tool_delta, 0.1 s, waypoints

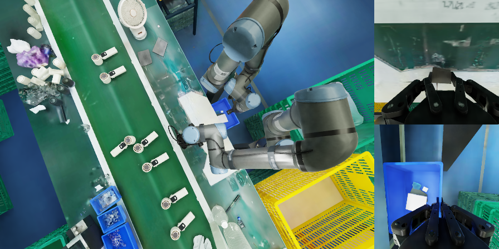R 303 1133 262, -11 99 6, 89 7 45, 4. L 62 1037 88, 15 98 8, -45 -1 89, 53. Camera 1071, 0 99 15, 100 0 0

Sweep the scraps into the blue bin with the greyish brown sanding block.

R501500500500500500496 L552449497498500488460
